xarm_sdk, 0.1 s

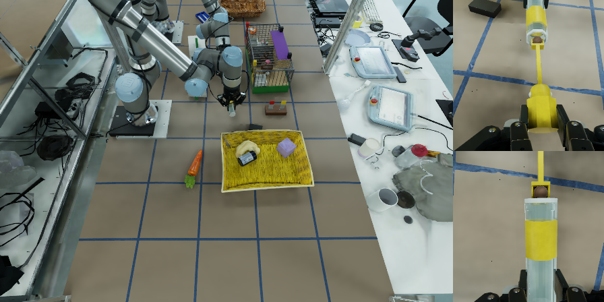R 450 -357 84, 0 0 -100, 99 16 0, 30. L 420 -167 79, 8 -69 -72, -99 -14 3, 30. Camera 428 -1120 979, 0 50 -87, 100 0 0
right.set_servo_cartesian([450.2, -356.9, 84.4, 179.8, -0.2, 99.0])
right.set_gripper_position(294)
left.set_servo_cartesian([420.5, -166.7, 79.1, 177.5, -44.3, -80.2])
left.set_gripper_position(294)

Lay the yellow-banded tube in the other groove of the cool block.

right.set_servo_cartesian([450.0, -357.0, 84.3, 179.9, -0.2, 98.9])
right.set_gripper_position(0)
left.set_servo_cartesian([424.8, -195.0, 77.2, 177.3, -44.1, -80.0])
left.set_gripper_position(0)
